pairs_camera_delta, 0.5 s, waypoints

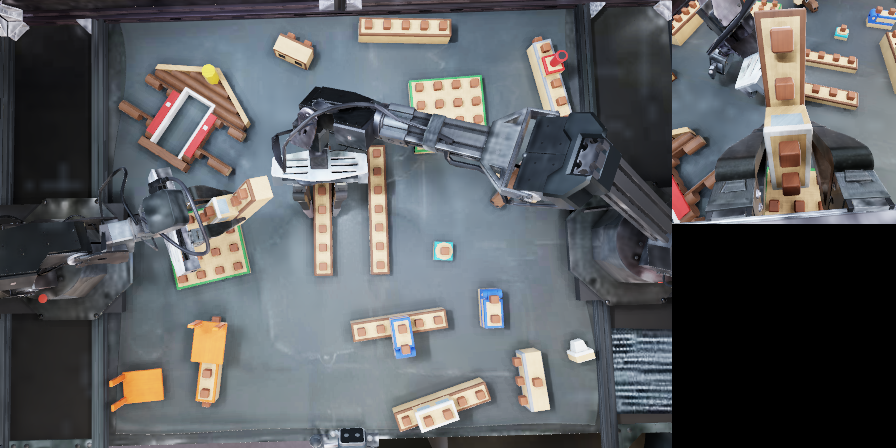R -23 -22 845, 2 62 79, -100 2 1, 31. L -154 -24 746, 84 -22 50, 31 94 -11, 31. Camera 856, -1 -7 -100

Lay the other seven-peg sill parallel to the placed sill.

R: position x=+0 y=+0 z=+2 rotation rx=-0.1 ry=-0.4 rz=-0.1 grip=-31 | L: position x=+1 y=+0 z=+0 rotation rx=+0.0 ry=-0.2 rz=+0.0 grip=-31
